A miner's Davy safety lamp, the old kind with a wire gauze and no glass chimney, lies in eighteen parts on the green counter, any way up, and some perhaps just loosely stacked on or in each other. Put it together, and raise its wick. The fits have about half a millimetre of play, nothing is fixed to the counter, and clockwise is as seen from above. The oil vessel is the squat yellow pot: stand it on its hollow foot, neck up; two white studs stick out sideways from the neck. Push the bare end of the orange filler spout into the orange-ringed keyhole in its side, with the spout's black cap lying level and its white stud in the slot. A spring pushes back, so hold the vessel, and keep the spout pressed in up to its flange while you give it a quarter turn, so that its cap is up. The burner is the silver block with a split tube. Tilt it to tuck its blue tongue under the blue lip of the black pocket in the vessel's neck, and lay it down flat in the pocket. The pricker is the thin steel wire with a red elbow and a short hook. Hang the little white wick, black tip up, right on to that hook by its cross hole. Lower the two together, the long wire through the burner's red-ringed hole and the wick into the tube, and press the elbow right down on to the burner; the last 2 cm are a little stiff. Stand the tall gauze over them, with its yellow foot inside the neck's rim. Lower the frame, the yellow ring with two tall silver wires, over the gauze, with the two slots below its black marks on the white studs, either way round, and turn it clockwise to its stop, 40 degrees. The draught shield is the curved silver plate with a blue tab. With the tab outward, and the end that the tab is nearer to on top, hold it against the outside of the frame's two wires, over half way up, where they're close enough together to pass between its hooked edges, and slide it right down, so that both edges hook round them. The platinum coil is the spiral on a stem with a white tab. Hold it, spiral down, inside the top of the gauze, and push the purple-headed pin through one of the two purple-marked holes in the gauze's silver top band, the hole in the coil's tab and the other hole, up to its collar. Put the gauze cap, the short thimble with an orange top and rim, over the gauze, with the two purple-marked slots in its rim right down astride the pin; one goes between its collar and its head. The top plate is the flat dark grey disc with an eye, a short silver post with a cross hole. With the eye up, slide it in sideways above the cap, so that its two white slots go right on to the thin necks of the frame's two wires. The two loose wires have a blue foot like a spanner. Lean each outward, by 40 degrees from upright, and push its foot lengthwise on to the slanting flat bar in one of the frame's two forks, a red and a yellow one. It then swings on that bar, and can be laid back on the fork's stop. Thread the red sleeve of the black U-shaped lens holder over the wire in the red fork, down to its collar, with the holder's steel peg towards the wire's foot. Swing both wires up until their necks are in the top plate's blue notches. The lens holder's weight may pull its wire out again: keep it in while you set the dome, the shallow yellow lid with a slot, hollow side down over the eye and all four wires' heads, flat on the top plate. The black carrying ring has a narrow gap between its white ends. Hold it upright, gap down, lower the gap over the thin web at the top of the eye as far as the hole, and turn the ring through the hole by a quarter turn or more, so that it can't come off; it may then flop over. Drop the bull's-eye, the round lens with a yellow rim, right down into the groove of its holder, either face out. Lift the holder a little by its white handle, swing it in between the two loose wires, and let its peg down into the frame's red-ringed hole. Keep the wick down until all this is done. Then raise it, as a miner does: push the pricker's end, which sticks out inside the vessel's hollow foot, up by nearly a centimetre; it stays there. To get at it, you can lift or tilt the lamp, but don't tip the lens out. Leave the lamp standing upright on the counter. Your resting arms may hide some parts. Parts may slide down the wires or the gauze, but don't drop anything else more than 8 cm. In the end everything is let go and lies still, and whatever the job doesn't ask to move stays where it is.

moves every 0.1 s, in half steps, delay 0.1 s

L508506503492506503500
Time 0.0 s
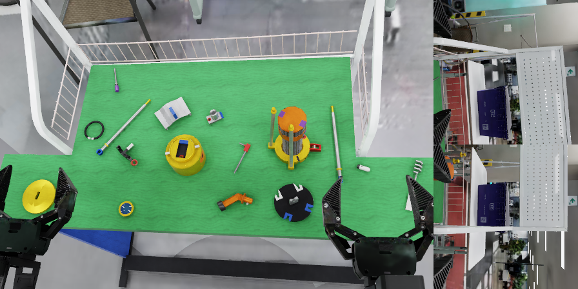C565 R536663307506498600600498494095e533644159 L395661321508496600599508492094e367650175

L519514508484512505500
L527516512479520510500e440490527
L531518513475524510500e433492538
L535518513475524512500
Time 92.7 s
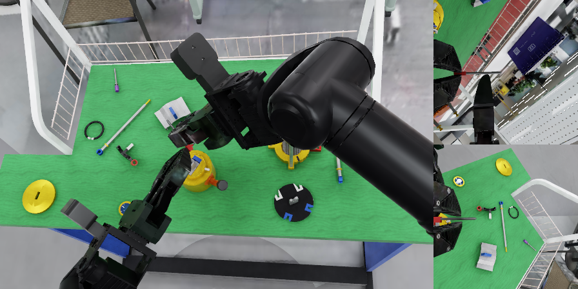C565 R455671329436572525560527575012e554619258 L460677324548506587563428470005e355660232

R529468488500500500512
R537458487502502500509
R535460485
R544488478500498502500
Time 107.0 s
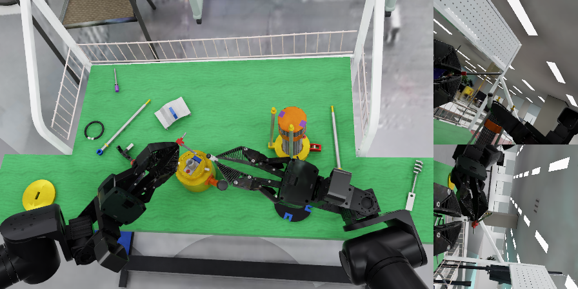C565 R471676318407480532534488593008e546653227 L456673324578473557547585475005e345649245

R491494507502500504493
R488496505502498504493 L496500502504500504495
R494498504 L498500502
hold
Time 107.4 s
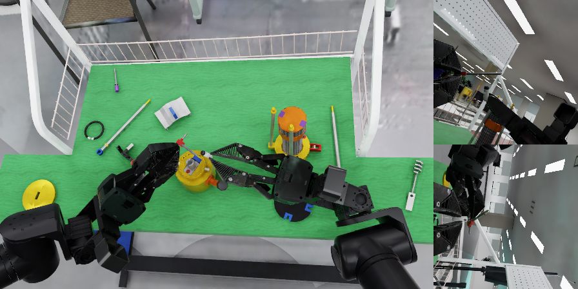C565 R469675318407478531534487593008e543655228 L456672325578473556546586477005e345649245

hold
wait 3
R486492519502500506493 L498500500506500505495
R475484532505498510493 L498500500513500509495
R473482534505496512493 L498500500513498509495
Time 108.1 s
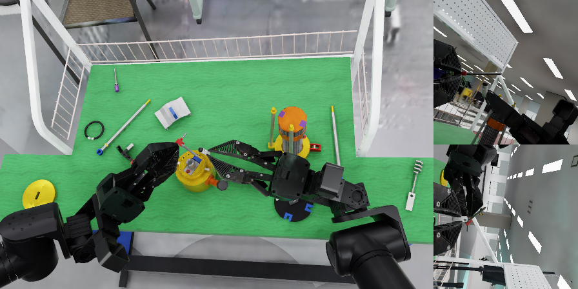C565 R465673322408473529533487594008e538656232 L456673325579474555542589482005e344649245

R485488531503498508493 L498500500511498507495
R486492525502500506493 L500500498506500505495
R490494519 L500500498504500504495
R493496513500500502493
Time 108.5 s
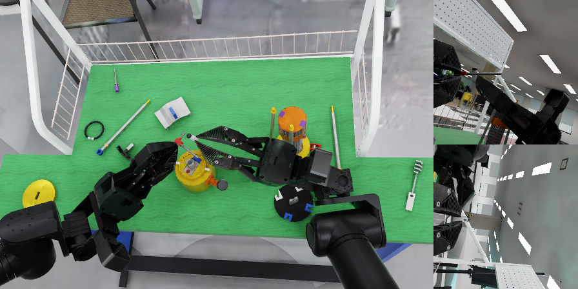C565 R462671327409469527533486594008e532658237 L456673325580474555539591487005e344648246

R500498506 L500500500515500509495
L498500500528500518495
L494500502530500522495
L494500502530500522495
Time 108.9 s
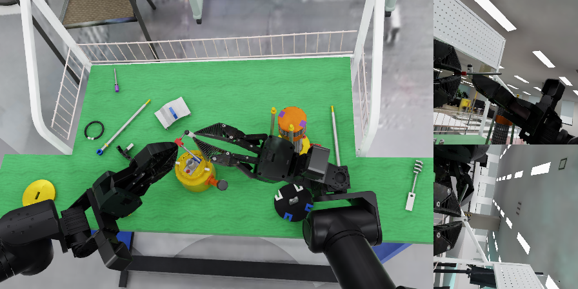C565 R462671327409469527533487594008e531658238 L455673325583474550528596502005e343647246

L498498500532500519495
L498498500532498519495
L496500502532498519495
L498500500532500519495
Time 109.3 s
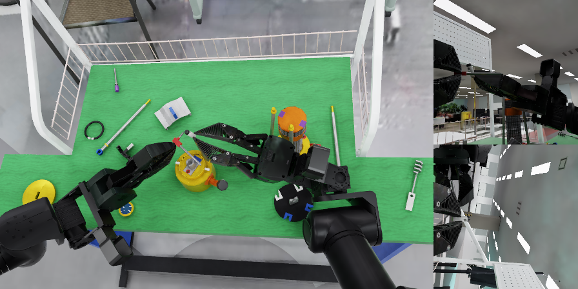C565 R462671327409469527533487594008e531658238 L455673325587476544512595529005e342646248

L498500500532500517495
L496500502532500517495
L496502502532500517495
L496500502532500517495
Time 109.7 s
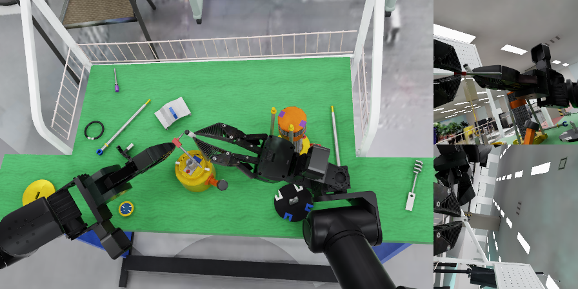C565 R462671327409469527533487594008e531658238 L454672325589477538502587549005e342645249

L496502500532500517495
L496502502533500515495
L498504502533500513495e508508499
L500502502533500513495
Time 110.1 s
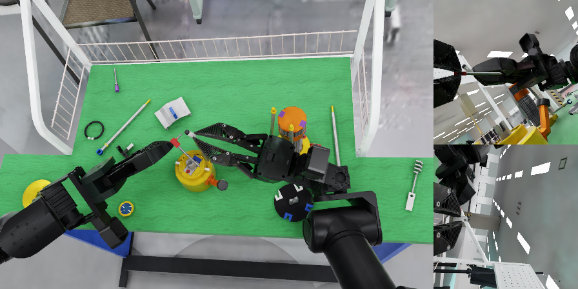C565 R462671327409469527533487594008e531658238 L454673325592479532492572569005e343644250

L498502502535498511495
L498504502535500511495
L500504502535500511495
L498502504535500509495
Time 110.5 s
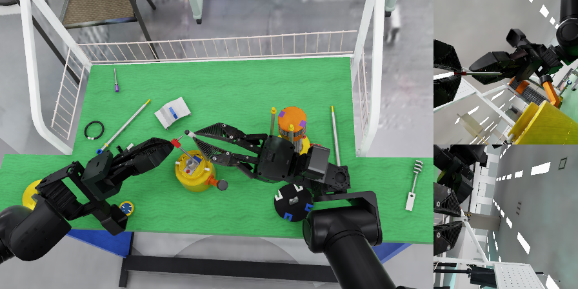C565 R462671327409469527533487594008e531658238 L454673325594479527487550586005e345646250

L500504502535500507495
L500506502535500507495
L500506502535498505495
L498506502537498505495
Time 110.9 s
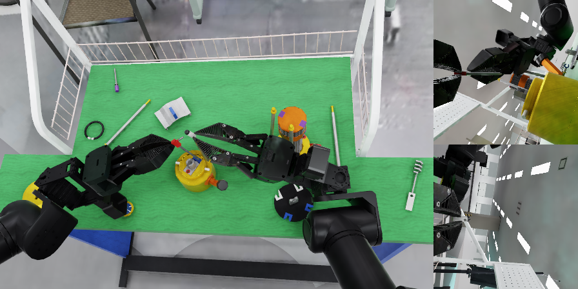C565 R462671327409469527533487594008e531658238 L454673325595478520485524596005e349649252

L498506502520500502495
L498508504
L500506502
L500506500
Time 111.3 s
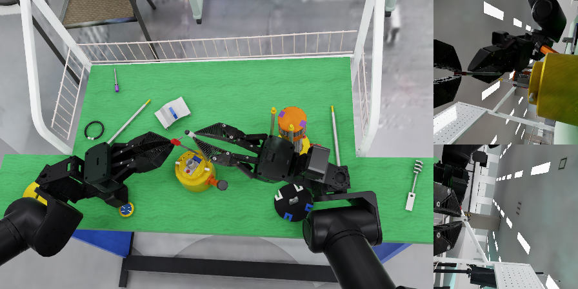C565 R462671327409469527533487594008e531658238 L454673325595476518485515598005e351650253

L500508500
L500508500
L500506500
L500506500
R500490500 L500494500
R500478500 L500482500
R498470496 L500470498
R496472494 L502466500
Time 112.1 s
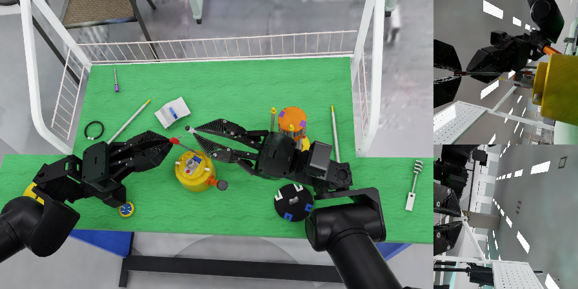C565 R463667328409469528533487593008e534657237 L454670326596477519485515598005e349649253

R496484494 L502478500
R496496494 L502490500
R496504496
R498504496
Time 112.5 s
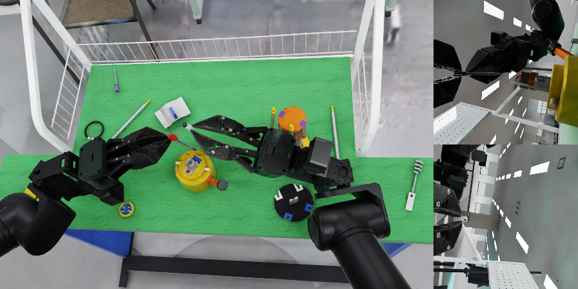C565 R463665328409468528533486593008e536656236 L454667325596477518485515598005e348647253

R498504496
R496504496
R496504496
R496502496
R498502496
R498504496
R498504498
R498504498
R496502496
R496502496
R498502496
R498504498
R498504498
R498502496
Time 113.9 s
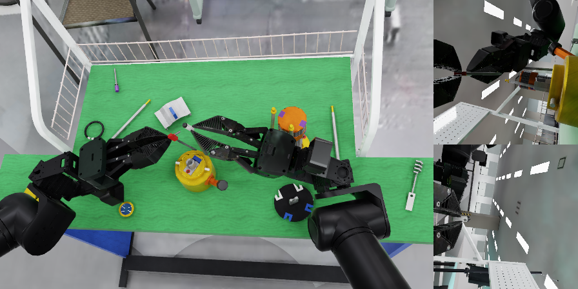C565 R463665327409469528533487593008e536656236 L454667325596477518485516598005e348647253

R496502496
R496502496
R498502498
R498502498
R498502498
R498502496
R498502496
R496504496
R494504497498500496493
R492504495
R493502493498500496493
R491506493
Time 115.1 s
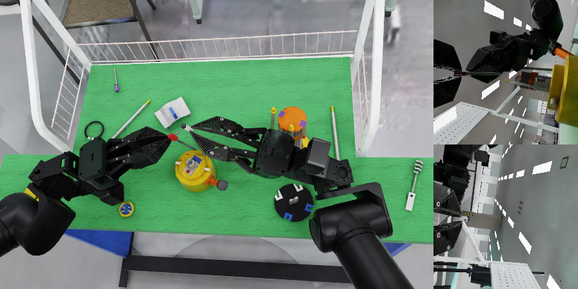C565 R462665327409471528533487593008e538655235 L454667325596477518485516598005e348647253

R492506495
R492504495
R496502496
hold
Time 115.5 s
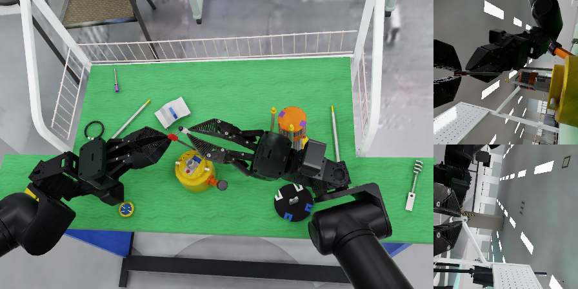C565 R461666326408471528533487594008e538655235 L454667325596477518485516598005e348647253

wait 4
R500502500498498500493
hold
hold
hold
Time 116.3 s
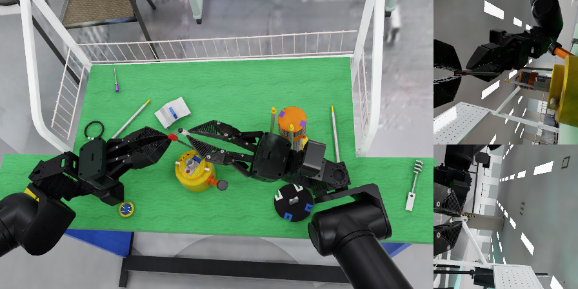C565 R461666326408472528532488594008e538655235 L454667325596477518485516598005e348647253

R500500502500498498493
hold
R500498500498498500493
hold
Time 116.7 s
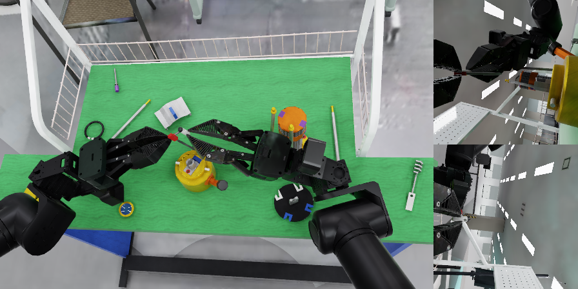C565 R461666326408472527531489594008e538655235 L454667325596477518485516598005e348647253

hold
hold
R498500500500498500493
hold
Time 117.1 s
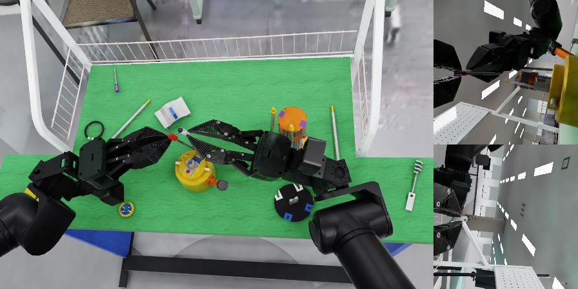C565 R461666326408472526530489595008e538655235 L454667326596477518485516598005e348647253

R500500502498498500493
hold
hold
hold
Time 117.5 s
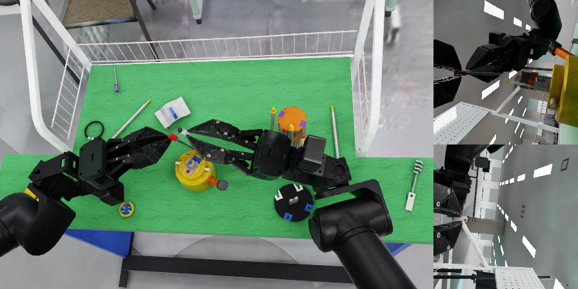C565 R461666326407472526529490595008e538655236 L454667326596477518485516598005e348647253

R500500500498498500493
hold
hold
R498500500
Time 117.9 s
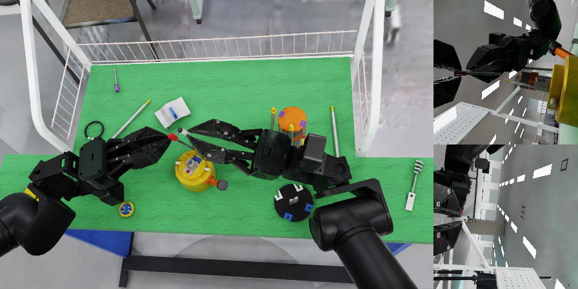C565 R461666326407473525529491595008e538655236 L454667326596477518485516598005e348647253

R496502500500498500493
R494504500
R492504501
R490506497
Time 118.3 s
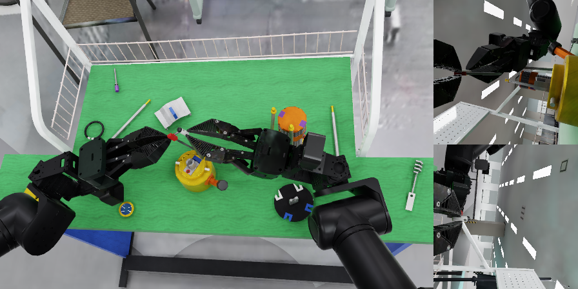C565 R460667326407473524528491596008e538655236 L454667326596477519485516598005e348647253

R488508495
R488508495
R488506495
R488506495
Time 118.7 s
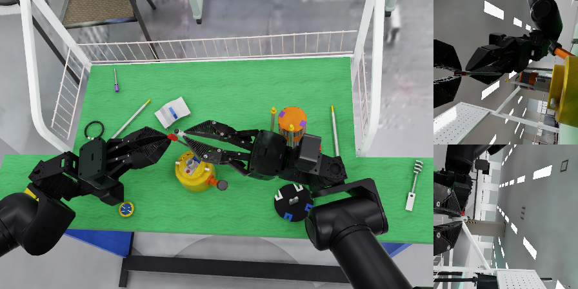C565 R458668326407473524528491596008e537655237 L454667325596477518485516598005e348647253

R492506495
R496504496
R498502496
R496502496
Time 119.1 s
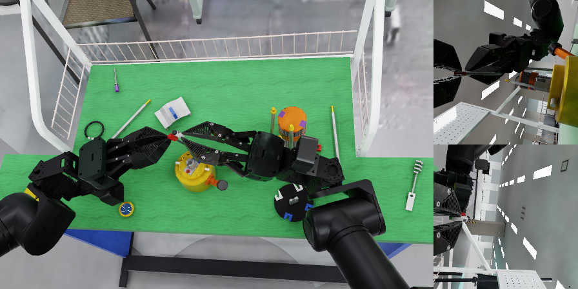C565 R458668326407473525528491595008e536656237 L454667325596477518485516598005e348647253

R496502496
R498502496
R498502496
R498502496
R496502496
R496502496
R498502498
R498502498
R496502496
R496502496
R498502496
R498502496
R498502496
R498502498
R498502498
R498502498
R498500498
R498500498
R498502498
R498502498
R498500498
R498500498500500500514
R500500498500500500510
R500500498500500500508
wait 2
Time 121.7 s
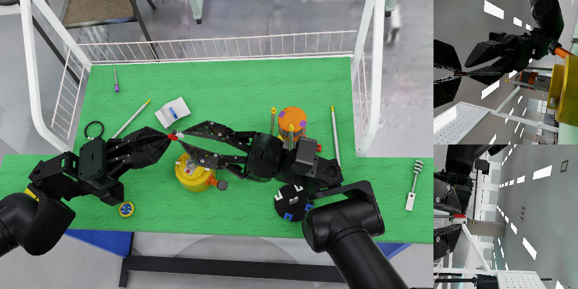C565 R457668325407473524528491596017e536656236 L454667326595477519485516598005e347647253

hold
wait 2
R522506496 L500504498500490506495
R541512491 L498506496501482512495
R549516488498502496500 L497508490501478516495
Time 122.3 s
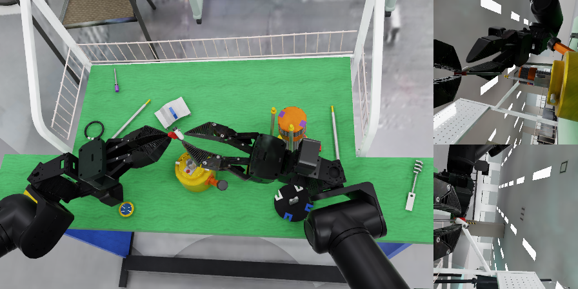C565 R461669324407473524527491596017e539655235 L453668326595481526477514596005e345645251

R543512484497502492500 L501510492500472520495
R538504475492504481500 L503512490498472520495
R534500469488506471500 L503512486498472518495
R535496463487504467500 L503514484496472518495
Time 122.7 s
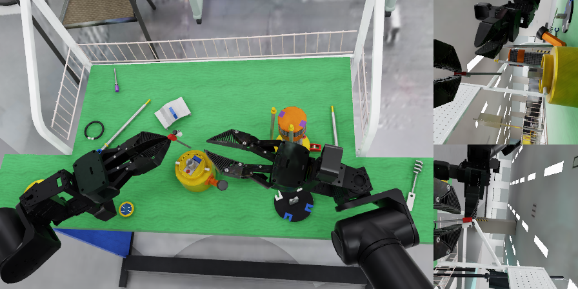C565 R471672320405488530531492595017e550648228 L453671327588495547454509588005e337640246

R531496463487502469500 L502516480494472519495
R540496469485502469500 L502518478494472519495
R542498472485502467500 L504520476492472519495
R546500476485502467500 L504522476490472519495
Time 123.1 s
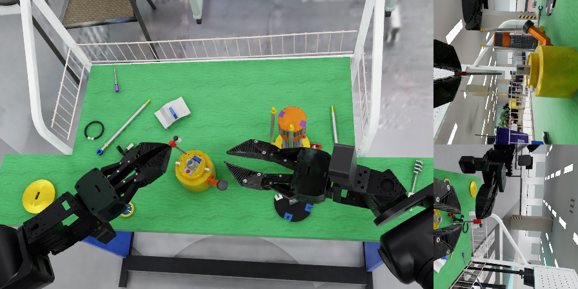C565 R481673313407518532532496595017e568629219 L452676324572512568431504573005e334639243

R550498478487504467500 L506522475489472517495
R554498479487506469500 L511526483489472517495
R554498477487506469500 L515528491489472517495
R552500478488506471500 L512514495495484508495
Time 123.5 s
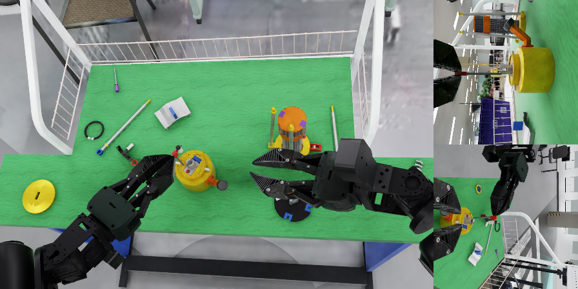C565 R491675309414540533535498594017e575614215 L452682322555525579418500557005e336641243

R545498480490504475500 L506500496e507512493
R535498483492504481500
R529494490495502484500
R525496492495502486500
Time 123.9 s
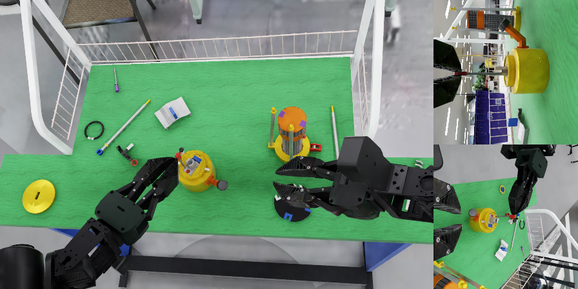C565 R500676305423555532538499593017e578602211 L453682322554526580417499556005e338643243

R520494494495502490500
R516494495497500492500
R514494497498500494500
R514494499498500494500
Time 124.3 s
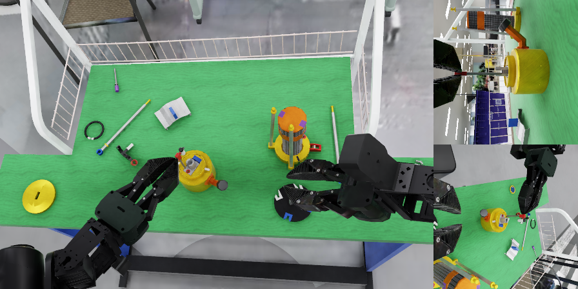C565 R504675303427561530538500592017e578598210 L453682322554526580417499556005e338644243

R514496497498500494500
R514494497498502494500
R508496499
R502494504
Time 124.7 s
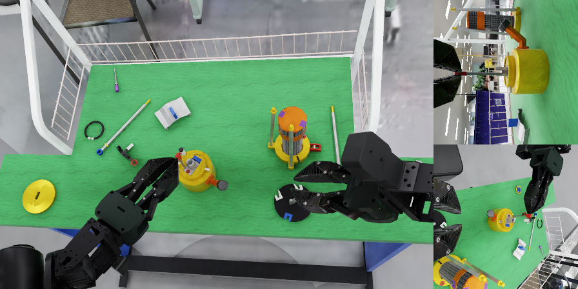C565 R506675302429564529539501592017e578596209 L453682322554526580417499556005e338644243

R500496504
R500496504
R500496504
R500496504
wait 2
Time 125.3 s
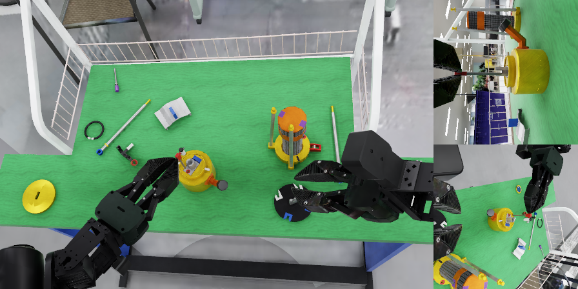C565 R506675302429564530539501592017e578596209 L453682321554526580417499556005e338644242

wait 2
L502506498
L504510496500502500495
L502512496
L498512498
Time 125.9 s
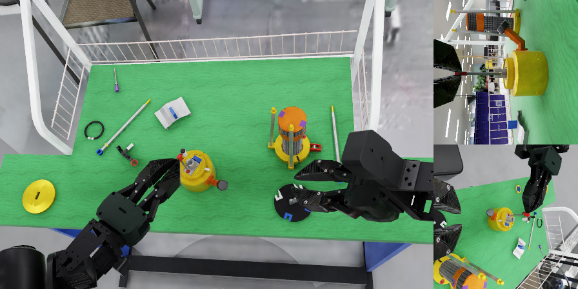C565 R506675302429564530539501592017e578596209 L454683321555525579418499557005e338644242

L500514498
L500516500
L500516500
L498516500
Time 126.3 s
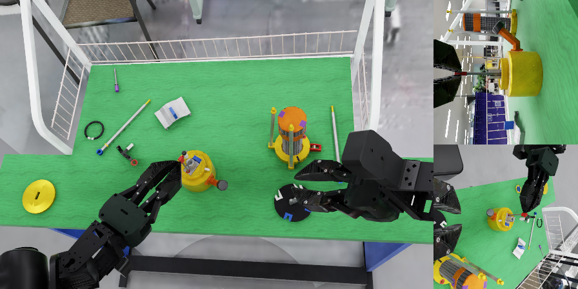C565 R506675302429564530539501592017e578596209 L454685321555525580418499557005e339645242

L498516498
L498514498
L500514500
L500516500
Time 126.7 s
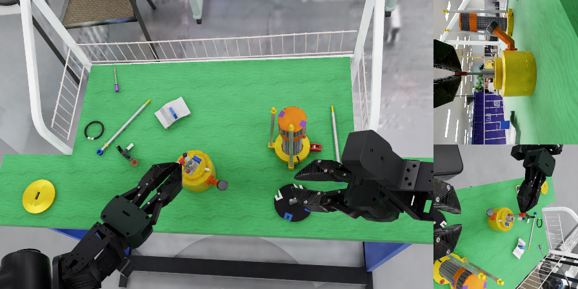C565 R506675302429564530539501592017e578596209 L454688321555525579418499557005e339646241

L498514500
L498516498
L500516500
L500516498
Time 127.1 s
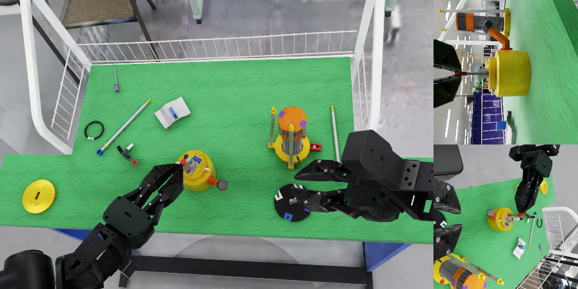C565 R506675302429564530539501592017e578596209 L454690321555525580418499557005e340647241

L498516498
L498518498
L500514500
L500508500
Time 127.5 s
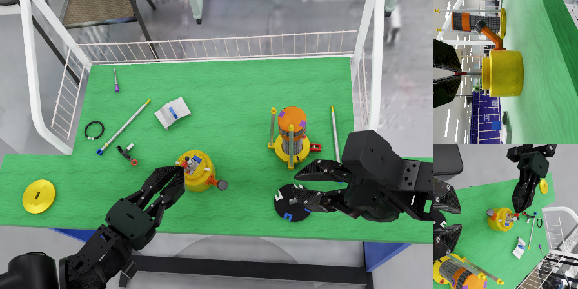C565 R506675302429564530539501592017e578596209 L454693321555526580418499557005e341647241

hold
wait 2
L500506498
L500512498
L498516498500502502495
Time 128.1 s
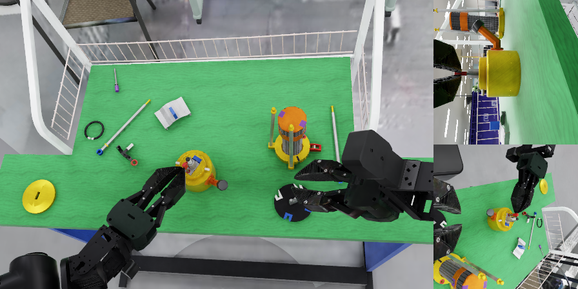C565 R506675302429564530539501592017e578596209 L454694321555525579418499557005e341648240

L498516496
L498518496
L498520498
L498522498
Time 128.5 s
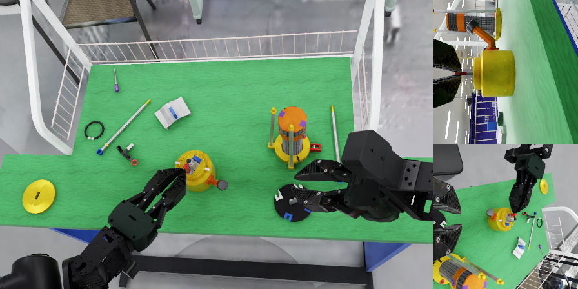C565 R506675302429564530539501592017e578596209 L454696321556525579418499558005e342648240

L498520498
L498520496496498502495
L498518496
L498520494
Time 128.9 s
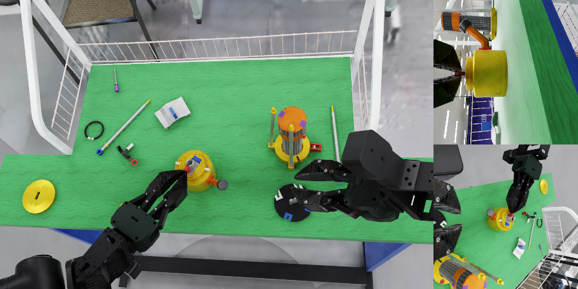C565 R506675302429564530539501592017e578596209 L454699321555526579418499557005e343649240

L497520492
L498518494
L498518494
L498518494
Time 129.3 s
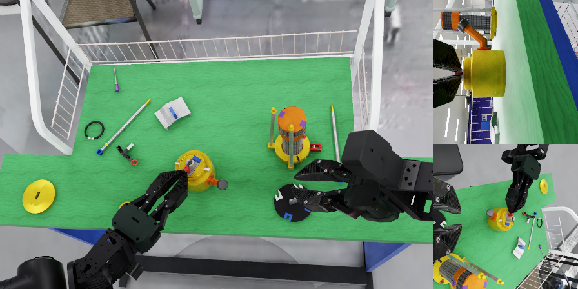C565 R506675302429564530539501592017e578596209 L454699321555525580418499557005e343650240

L496518494
L495518492
L497518492
L498518494
L496518494
L498508496498500502514
L500500500500500500508
L500500500500500500505
hold
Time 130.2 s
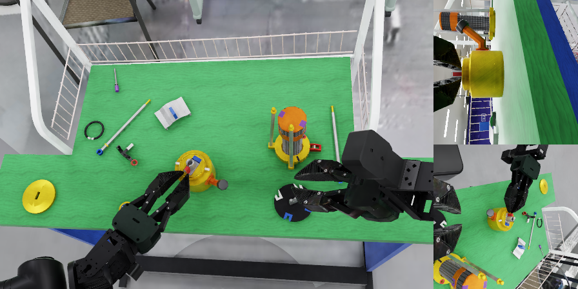C565 R506675302429564530539501592017e578597210 L454699321555525580418499557012e343650239

hold
hold
R502500528500488494540 L489494485
R507502558501478490540 L475488468
R508494578503474490540 L479486466496502500500
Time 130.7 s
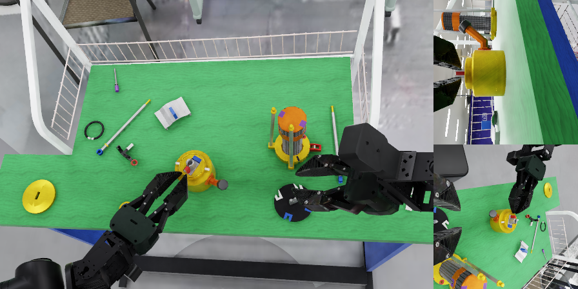C565 R506676307429567523530500595044e577603214 L451698318555525580418499557012e341648239

R512498577503474490527 L492482475494504499500
R507496562503482494516 L497482486
R510500551503480492507 L518470500488508501500
R510506549501472488500 L537456509478512504500
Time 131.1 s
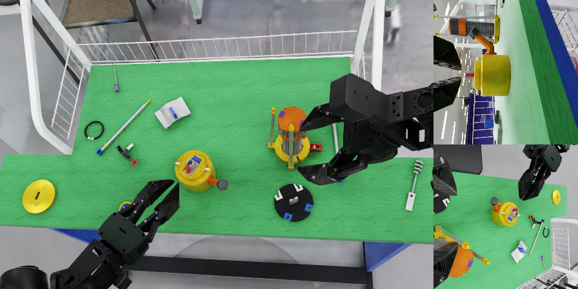C565 R508676319431572512513496599070e571617228 L451697314557532576420503560012e338644239

R503504542501480490500 L536442517488510501500
R507504536501484492500 L541452511488510503500
R508506529499478490500 L549460510483512507500
R504508530499478490500 L553444516486512505500
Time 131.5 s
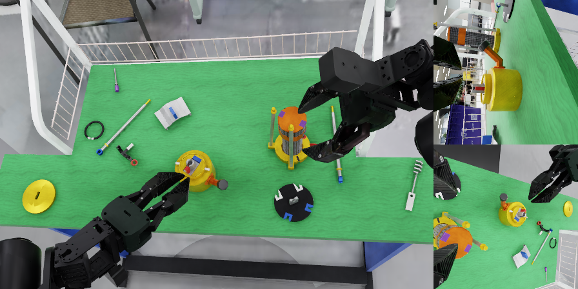C565 R509677328436577500494495600070e563622243 L461686316562545564425509566012e341642250

R504506528499478490500 L556452517487512509500
R506508526497476488500 L562460517485512511500
R504506524497478490500 L560458521489512511500
R504504520499478490500 L558470523491512515500
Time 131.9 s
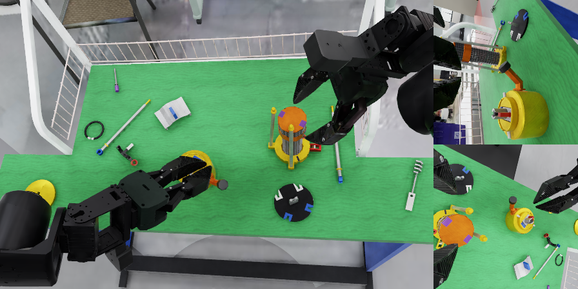C565 R509677333442581490478497598070e556622253 L472680318564555554430512571012e351642262

R507506517499476490500 L560480525494510519500e588498571
R505504516499478490500 L558482523495510516500e588494563
R505504510500488494500e480478530 L536488517497506510500
R504502506500490496500e488476521 L526496518499504510500
